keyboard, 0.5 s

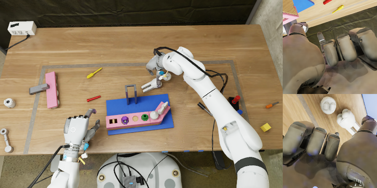R 76 951 520, 31 94 -13, 32 -24 -92, 67, tips -72 -125 229, -69 -206 230, -31 -146 129, -10 -149 126, 9 -156 117. L -195 927 320, 24 74 62, -31 -55 78, 28, tips -51 146 218, -50 184 219, -20 149 122, 1 151 118, 20 157 110. Camera 1036, 0 91 42, 100 0 0

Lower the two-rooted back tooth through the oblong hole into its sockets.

R> d1 f2 s1 z3 L> z2
